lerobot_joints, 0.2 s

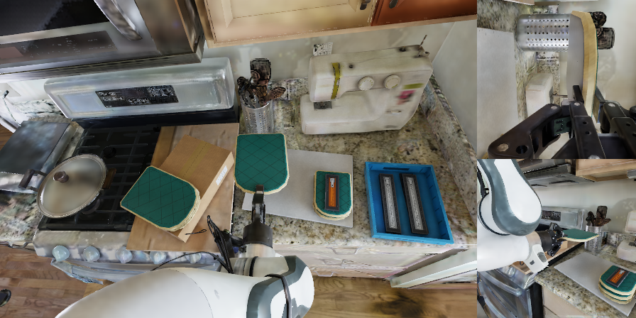R joints -24 -8 -10 -170 144 114 -78, 448 -144 198, 99 0 -14, 14 -4 99, 15. Camera 142 -205 847, 53 16 -83, 7 -99 -15
{"j1.pos": -23.5, "j2.pos": -8.1, "j3.pos": -10.0, "j4.pos": -170.2, "j5.pos": 144.2, "j6.pos": 113.5, "j7.pos": -77.6, "grip.pos": 17}

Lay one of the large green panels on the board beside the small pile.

{"j1.pos": -22.2, "j2.pos": 10.5, "j3.pos": -8.9, "j4.pos": -162.6, "j5.pos": 155.7, "j6.pos": 108.8, "j7.pos": -84.6, "grip.pos": 0}
